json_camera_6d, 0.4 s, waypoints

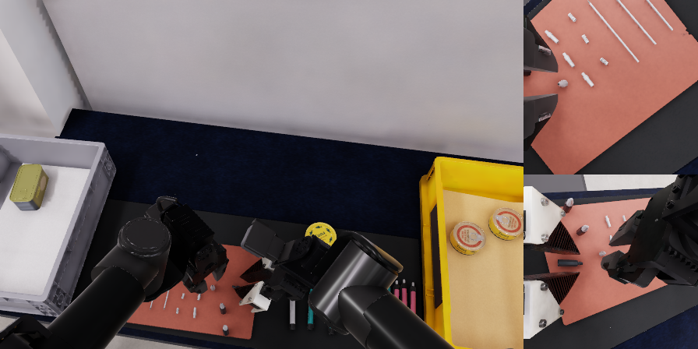R -37 234 984, -48 30 82, 38 -77 51, 26. L -109 230 992, 4 53 85, 74 -58 33, 25. Camera 1001, 0 -55 -83
{"right": {"position": [-0.037, 0.234, 0.984], "rotation": [-0.789, -0.558, -0.255, 0.382, -0.772, 0.508], "gripper": 0.026}, "left": {"position": [-0.109, 0.230, 0.992], "rotation": [-0.673, -0.614, 0.412, 0.739, -0.585, 0.335], "gripper": 0.025}}

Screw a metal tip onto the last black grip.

{"right": {"position": [-0.035, 0.236, 0.987], "rotation": [-0.793, -0.557, -0.246, 0.383, -0.770, 0.510], "gripper": 0.019}, "left": {"position": [-0.108, 0.232, 0.995], "rotation": [-0.675, -0.610, 0.416, 0.737, -0.590, 0.330], "gripper": 0.017}}
